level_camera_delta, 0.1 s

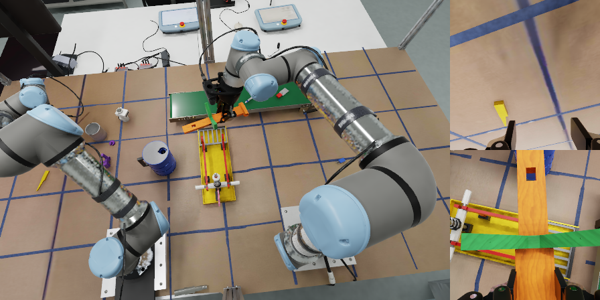R -32 743 488, -26 96 -10, -35 0 93, 38. L -808 935 430, -2 76 -65, 98 -10 -15, 58. Camera 1019, -2 91 42, 100 2 0

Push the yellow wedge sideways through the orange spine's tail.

R500500500500500500462 L436509470492498512501
